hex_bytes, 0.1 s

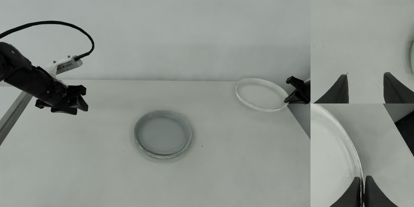R 480 454 493, -17 89 43, 80 37 -47, 2. L -211 398 385, 37 88 30, 92 -38 -2, 30. Camera 523, 1 70 72, 100 -2 0

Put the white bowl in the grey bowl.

800800800800800800FFF800800800800800800A61
